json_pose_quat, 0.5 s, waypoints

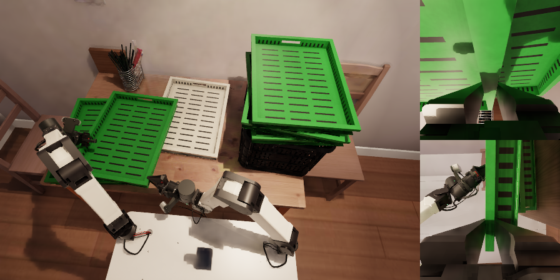R 191 240 115, 35 94 -3, -3 -2 -100, 11. L 368 565 98, 62 -7 -78, 10 100 -1, 16. Camera -177 -16 1004, 54 3 -84, 8 -100 2
{"right": {"position": [0.191, 0.240, 0.115], "rotation": [0.686, -0.706, 0.134, -0.114], "gripper": 0.011}, "left": {"position": [0.368, 0.565, 0.098], "rotation": [0.328, 0.045, 0.943, -0.021], "gripper": 0.016}}

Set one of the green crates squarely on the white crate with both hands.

{"right": {"position": [0.203, 0.107, 0.119], "rotation": [0.684, -0.699, 0.149, -0.148], "gripper": 0.000}, "left": {"position": [0.401, 0.420, 0.105], "rotation": [0.341, 0.078, 0.936, -0.033], "gripper": 0.000}}
